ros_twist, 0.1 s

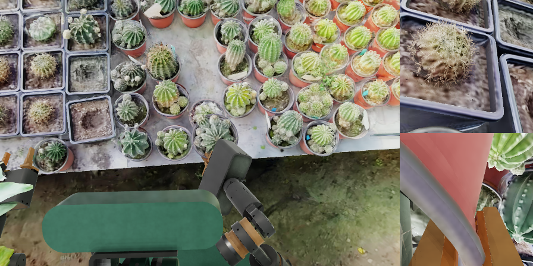R 321 -76 304, 52 32 -79, -84 36 -41, 5. L 345 424 241, 92 -1 -38, 10 -95 28, 72. Camera 222 -56 1101, 19 -1 -98, -2 -100 0

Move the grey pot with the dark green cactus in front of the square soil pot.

right_twist: {linear: {x: -0.034, y: 0.288, z: 0.029}, angular: {x: -0.03, y: -0.09, z: 0.69}}
right_gripper: {position: 0.000}
left_twist: {linear: {x: 0.000, y: 0.000, z: 0.000}, angular: {x: 0.00, y: 0.00, z: 0.00}}
left_gripper: {position: 0.072}
